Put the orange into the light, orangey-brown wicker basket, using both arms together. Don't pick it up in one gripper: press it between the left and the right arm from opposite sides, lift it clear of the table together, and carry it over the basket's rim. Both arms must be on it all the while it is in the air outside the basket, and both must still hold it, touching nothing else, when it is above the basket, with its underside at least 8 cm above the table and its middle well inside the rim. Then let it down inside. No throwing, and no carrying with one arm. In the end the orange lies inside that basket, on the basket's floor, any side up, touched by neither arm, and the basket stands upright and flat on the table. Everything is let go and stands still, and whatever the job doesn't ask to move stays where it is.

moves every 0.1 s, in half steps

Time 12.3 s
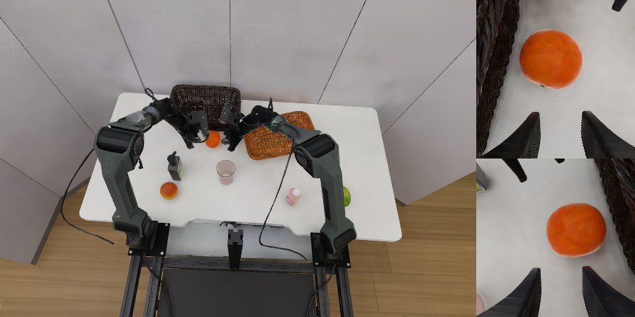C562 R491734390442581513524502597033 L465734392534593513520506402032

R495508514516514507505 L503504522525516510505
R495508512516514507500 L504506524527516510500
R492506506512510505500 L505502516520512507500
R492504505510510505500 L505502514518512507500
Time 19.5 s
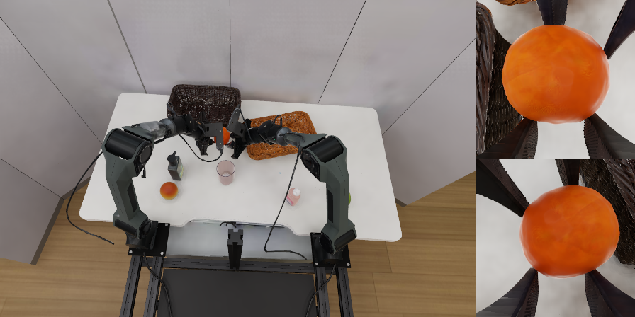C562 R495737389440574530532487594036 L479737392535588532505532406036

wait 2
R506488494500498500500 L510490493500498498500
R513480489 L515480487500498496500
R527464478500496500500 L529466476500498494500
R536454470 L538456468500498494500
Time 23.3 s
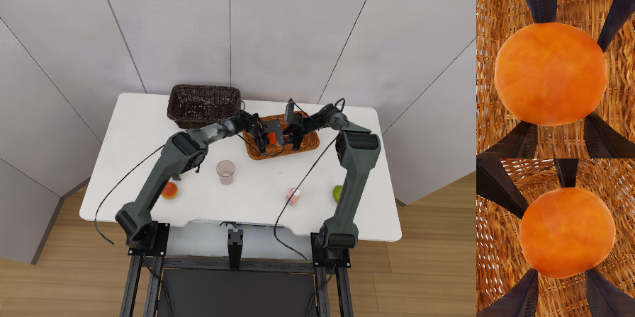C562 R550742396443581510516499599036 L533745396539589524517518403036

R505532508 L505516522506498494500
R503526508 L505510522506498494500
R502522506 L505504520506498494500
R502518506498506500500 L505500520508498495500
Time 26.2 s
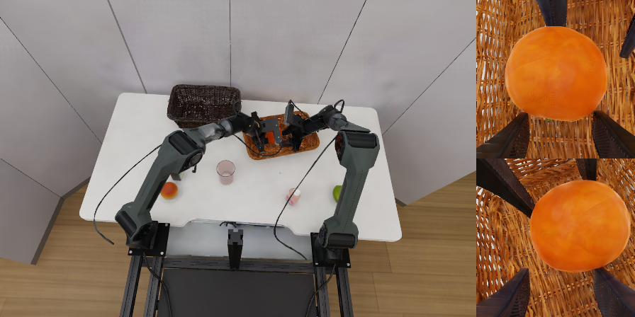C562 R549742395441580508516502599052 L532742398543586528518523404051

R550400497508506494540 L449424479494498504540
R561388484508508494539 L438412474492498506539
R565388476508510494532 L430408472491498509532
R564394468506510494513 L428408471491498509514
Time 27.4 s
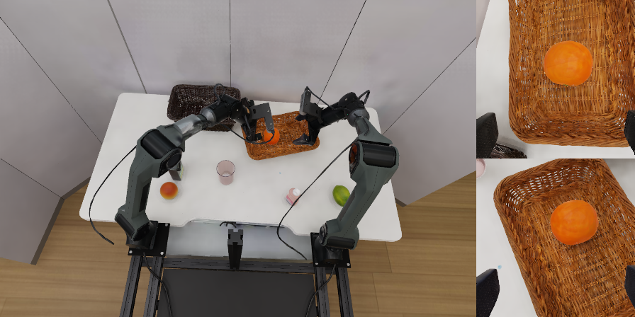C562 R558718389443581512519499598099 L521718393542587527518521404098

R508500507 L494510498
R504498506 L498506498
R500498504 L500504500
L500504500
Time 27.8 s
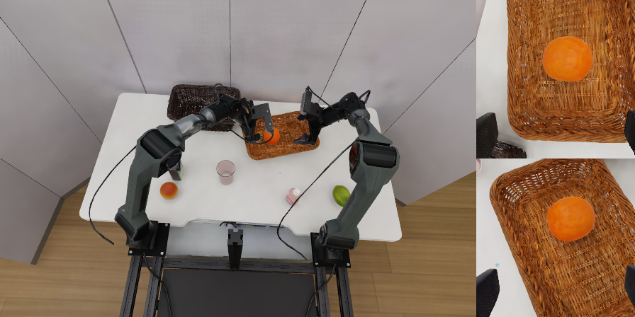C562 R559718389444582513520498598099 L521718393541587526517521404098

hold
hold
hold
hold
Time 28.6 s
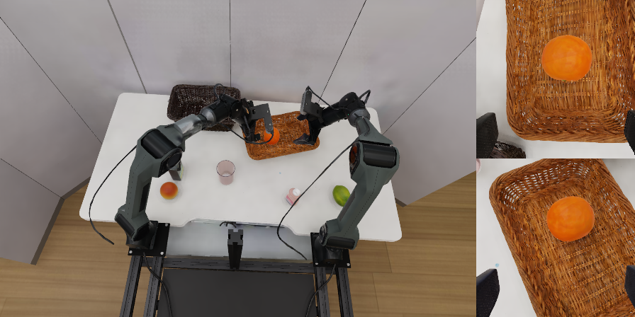C562 R559718390444582513521498598099 L521719393541587526517521404098

hold
hold
hold
hold
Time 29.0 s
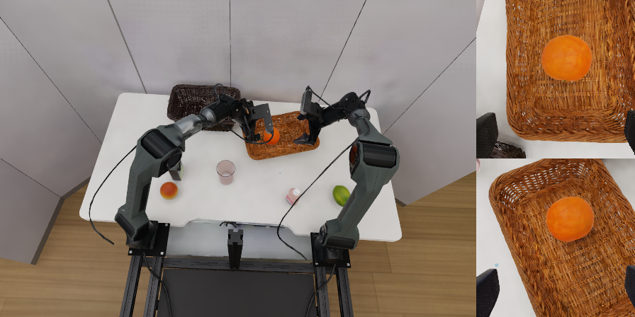C562 R559718390444582513521498598099 L521719393541587526517521404098

hold
hold
hold
hold
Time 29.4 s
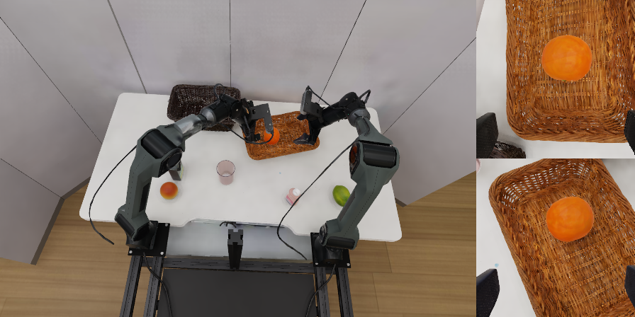C562 R559718390444582513521498598099 L521719393541587526517521404098

done
